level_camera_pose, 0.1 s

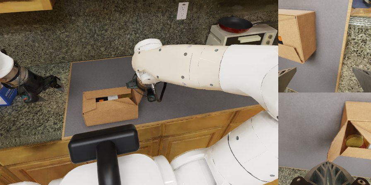R 22 487 549, -3 82 57, -97 11 -21, 0. L -346 505 511, 25 89 37, -91 34 -21, 84. Camera 735, 0 69 72, 100 0 0
R505622387497582557403511479000 L413626378525589537409534479084

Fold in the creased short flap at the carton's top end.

R508626389496582557403510478000 L414626378525589537409534478084
